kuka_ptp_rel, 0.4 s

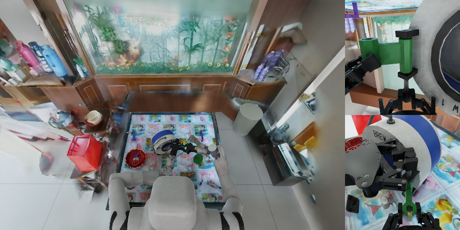R joints 27 24 -21 -80 6 26 58, 520 -71 116, 35 79 -49, 91 -41 0, 24. L joints -52 25 92 -97 128 13 -63, 538 -21 191, 97 -25 1, 25 97 0, 15. Camera -72 14 1237, 64 0 -77, 2 -100 1

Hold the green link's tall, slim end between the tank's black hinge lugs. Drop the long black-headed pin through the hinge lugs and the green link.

R: PTP_REL {A1 -0.03, A2 0.05, A3 0.02, A4 -0.10, A5 0.08, A6 0.05, A7 0.03}
R: GRIP(0.0)
L: PTP_REL {A1 -0.11, A2 -0.08, A3 -0.04, A4 -0.01, A5 -0.14, A6 -0.14, A7 -0.02}
L: GRIP(0.0)
